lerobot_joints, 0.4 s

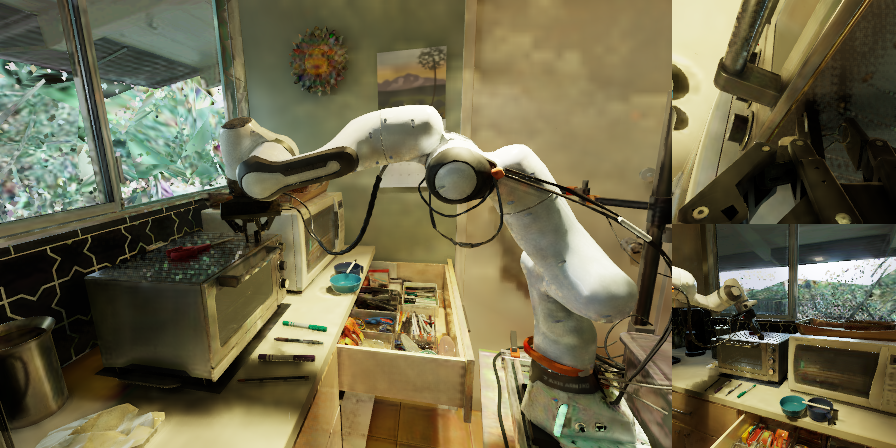R joints 20 31 -19 -67 -16 110 66, 769 -10 272, 24 -39 -89, 85 52 0, 31. Camera 203 765 517, 36 -90 -23, -93 -36 -4
{"j1.pos": 19.5, "j2.pos": 30.8, "j3.pos": -18.9, "j4.pos": -67.1, "j5.pos": -15.7, "j6.pos": 110.1, "j7.pos": 66.0, "grip.pos": 36}

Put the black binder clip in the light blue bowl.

{"j1.pos": 20.2, "j2.pos": 28.0, "j3.pos": -18.9, "j4.pos": -67.2, "j5.pos": -16.3, "j6.pos": 107.6, "j7.pos": 65.4, "grip.pos": 0}
